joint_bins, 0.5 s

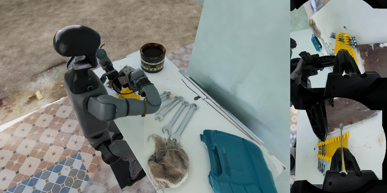R joints -75 -22 58 -12 57 72 18, 214 70 47, -3 50 -87, 100 3 -2, 5. L joints -53 94 -82 -20 60 -36 24, 166 102 43, 4 -82 -57, 12 57 -82, 0. Camera -66 -517 783, 34 53 -78, 84 -54 0

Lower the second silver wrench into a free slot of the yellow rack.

128 129 127 128 126 129 129 0 127 127 127 129 128 128 128 0
